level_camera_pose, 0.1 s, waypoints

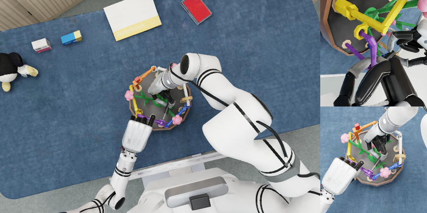R 32 854 88, 22 52 -83, -67 70 26, 12, tips -19 104 110, -37 116 136, -30 83 79, -44 83 63, -60 81 54. L -28 857 40, 66 61 43, 22 -71 67, 9, tips 14 101 114, 41 112 136, 32 81 77, 43 81 61, 56 86 48. Camera 1008, 0 99 10, 100 0 0
R508713272522552417433570526012t500500500i500500500m500500500r500500500l500500500 L493714260566561543522429567009t500500500i500500500m500500500r500500500l500500500

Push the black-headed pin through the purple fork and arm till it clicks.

R507713271523551417434571526000 L493714260567561542523429567000
